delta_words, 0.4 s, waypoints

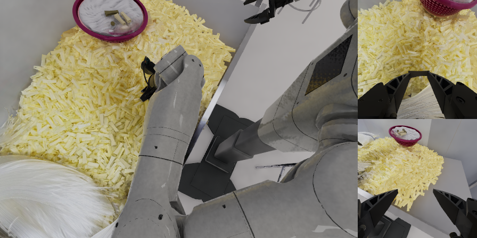R 290 567 640, -81 58 8, 8 -2 100, 89. L -93 567 293, -37 87 32, 69 3 73, 49. Camera 768, 0 96 29, 100 0 0

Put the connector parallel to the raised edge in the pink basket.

L left 75 up 46 away 135 tipaway 9 cw 6 tipleft 13 close 43
